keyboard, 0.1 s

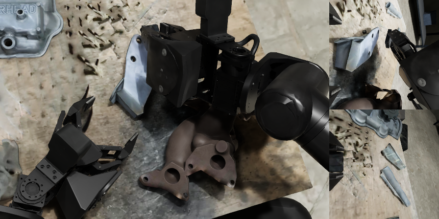R 80 781 317, -48 65 59, 88 34 34, 32. L 11 807 165, 60 39 70, 76 1 -65, 91. Camera 851, 12 97 22, 99 -12 0

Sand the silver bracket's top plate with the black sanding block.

R> a1 r1 s1 x32
